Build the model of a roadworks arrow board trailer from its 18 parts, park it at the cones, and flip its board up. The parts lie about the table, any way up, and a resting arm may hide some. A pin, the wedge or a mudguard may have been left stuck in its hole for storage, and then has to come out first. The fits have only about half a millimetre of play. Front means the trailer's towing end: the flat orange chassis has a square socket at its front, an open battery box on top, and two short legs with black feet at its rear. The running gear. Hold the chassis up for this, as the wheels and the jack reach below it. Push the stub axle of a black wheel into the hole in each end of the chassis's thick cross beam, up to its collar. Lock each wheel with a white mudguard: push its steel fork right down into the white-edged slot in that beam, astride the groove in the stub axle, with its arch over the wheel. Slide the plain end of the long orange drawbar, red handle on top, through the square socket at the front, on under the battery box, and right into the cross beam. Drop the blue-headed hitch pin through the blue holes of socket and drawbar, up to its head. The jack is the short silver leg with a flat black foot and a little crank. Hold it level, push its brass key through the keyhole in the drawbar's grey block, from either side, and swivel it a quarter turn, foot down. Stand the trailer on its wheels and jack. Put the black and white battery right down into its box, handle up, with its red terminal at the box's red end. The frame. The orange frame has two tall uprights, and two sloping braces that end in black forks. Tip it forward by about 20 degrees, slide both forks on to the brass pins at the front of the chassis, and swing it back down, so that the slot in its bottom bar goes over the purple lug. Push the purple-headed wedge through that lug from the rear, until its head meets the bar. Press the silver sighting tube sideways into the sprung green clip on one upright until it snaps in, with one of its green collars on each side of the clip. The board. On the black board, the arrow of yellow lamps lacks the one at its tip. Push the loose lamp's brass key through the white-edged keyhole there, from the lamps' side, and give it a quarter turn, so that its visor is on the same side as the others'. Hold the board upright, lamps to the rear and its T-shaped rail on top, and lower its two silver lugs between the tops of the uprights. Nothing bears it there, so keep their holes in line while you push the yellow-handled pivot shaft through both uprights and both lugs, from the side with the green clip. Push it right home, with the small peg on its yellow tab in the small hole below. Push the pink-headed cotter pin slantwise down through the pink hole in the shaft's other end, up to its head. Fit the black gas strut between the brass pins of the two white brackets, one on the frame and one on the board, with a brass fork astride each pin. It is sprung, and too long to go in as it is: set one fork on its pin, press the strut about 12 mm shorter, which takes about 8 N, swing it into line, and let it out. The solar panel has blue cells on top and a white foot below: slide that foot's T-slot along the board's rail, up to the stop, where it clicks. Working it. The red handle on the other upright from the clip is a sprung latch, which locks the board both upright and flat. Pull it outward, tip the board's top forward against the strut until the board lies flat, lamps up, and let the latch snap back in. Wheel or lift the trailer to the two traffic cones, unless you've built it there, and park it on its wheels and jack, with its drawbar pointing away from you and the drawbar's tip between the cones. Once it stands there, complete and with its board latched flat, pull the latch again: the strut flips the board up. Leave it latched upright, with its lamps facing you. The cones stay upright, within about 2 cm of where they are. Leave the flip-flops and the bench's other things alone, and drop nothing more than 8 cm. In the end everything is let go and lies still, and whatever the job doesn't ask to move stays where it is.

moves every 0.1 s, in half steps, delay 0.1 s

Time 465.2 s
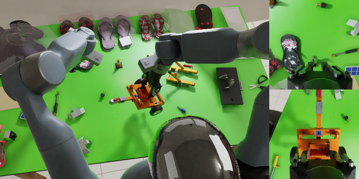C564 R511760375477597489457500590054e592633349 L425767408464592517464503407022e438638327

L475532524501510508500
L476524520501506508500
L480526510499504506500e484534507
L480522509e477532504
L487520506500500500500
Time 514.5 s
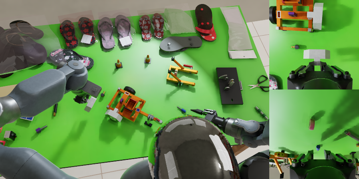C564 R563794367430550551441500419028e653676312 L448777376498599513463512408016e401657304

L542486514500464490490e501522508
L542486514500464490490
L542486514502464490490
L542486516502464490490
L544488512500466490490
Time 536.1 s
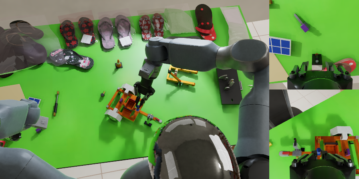C564 R503781367476587457412499547012e591674360 L367787339451587503495500400047e404640297

R502524498
R505526497
R507532495
R511536494
R511538494
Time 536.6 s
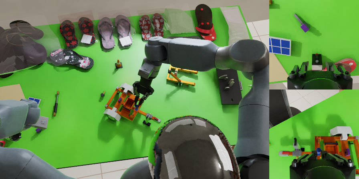C564 R502781368475587457412498547012e590674360 L367787339451587503495500400047e404640297

R511536494
R509516494
R504502499
R504502499
R504502499
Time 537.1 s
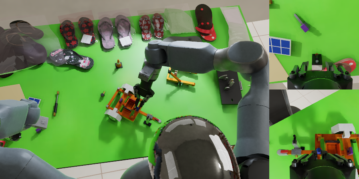C564 R503785367476587457412499548012e589676361 L367787339451587503495500400047e404640297

R504502499
R504502499
R504502499
R504502499
R504502499
R504502499
R504502499
R504502499
R504502499500500498514
R504502499500500498508
R502502498500500498505
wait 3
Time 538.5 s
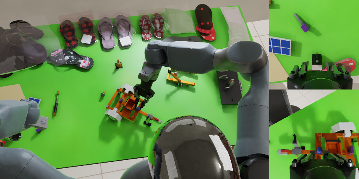C564 R503786367477587457412500548019e589676361 L367787339451587503495500400047e403641298

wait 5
R501492504 L492512499
R503484507 L486524497
R504474511 L481536494
R506466513 L478540498
R506462513 L482528499e482534497
R504462513 L488518498e481526490
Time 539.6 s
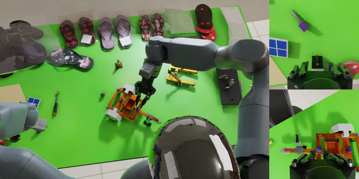C564 R505780369477588457412500548019e590673360 L363794339451587503495500400047e402645299

R502478509 L496508499500498502460
R499492504 L498504498500498502460
L500502498500500500465
L500502498498500500469
L500502498498500500469
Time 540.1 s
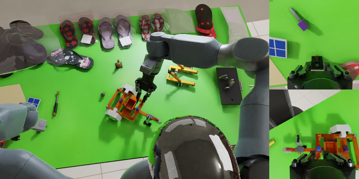C564 R505777370477588458412500548019e591671360 L362795340451587502495500400032e400647298

L501502496500500500469
L501494496
L501486496
L498478498
L499478496e490490476
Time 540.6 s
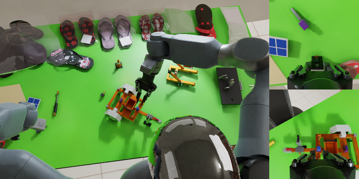C564 R505777370477587457412500548019e591671360 L362792340451587503495500400032e400646297

L499480496e489492473
Re492490501 L501484496
Re492488501 L502486500
L499490496
L499490496
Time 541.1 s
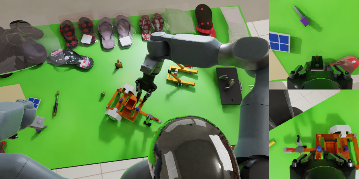C564 R505777370476587457412500548019e591670360 L362788340451587503495500400032e399644293

L499488496e490500480
L499490496e488502479
L502496498
hold
hold
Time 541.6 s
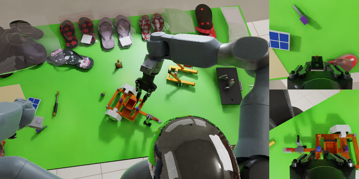C564 R505777370477587457412500548019e591669360 L362786339451587502495500400032e398643289

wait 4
R504476503500502500509 L529494505506492489490
R507454503498506502509 L559490513513486476490
R507460507500506502507 L546490515512490482490
R524480511499514504500 L544490512509492485490
R539488511497522507500 L563488514510488479490
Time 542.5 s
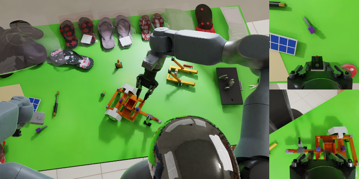C564 R506770370473587458415499553028e597667358 L372785341462592505504507400032e395643282

R544490516497522507500 L562486518512490480490e480512454
R542494514497520507500 L560486517512490482490e480516456
R546496515497522507500 L566488514510488479490
R552500518497524506500 L568484519512490480490
R548500515497522507500 L566484516512490482490
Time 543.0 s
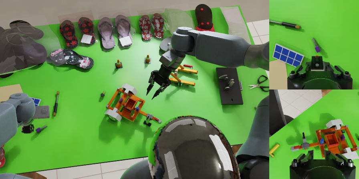C564 R518769375459583463428495569028e612667352 L388781346479597512517516403032e391645273

R550502515497522507500 L570486517512488480490
R554506516495524507500 L570484519512488480490
R552510514495524507500 L568484519512490482490
R554512516497522507500 L572484519512490482490
R554510516497522507500 L574484518512490480490
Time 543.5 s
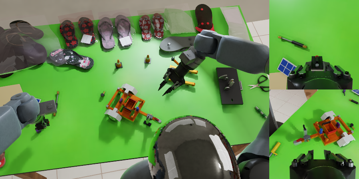C564 R531769380446579471444492582028e626669344 L406777350494598520531521407032e389649265

R533508508497514504500 L545490510506494487490
R533510508497514504500 L543490510506494489490e500498498
R540510514497518507500 L558488515509490483490e499502496
R558514519495524507500 L571486513510490481490
R536510513495516503500 L543492508506494489490
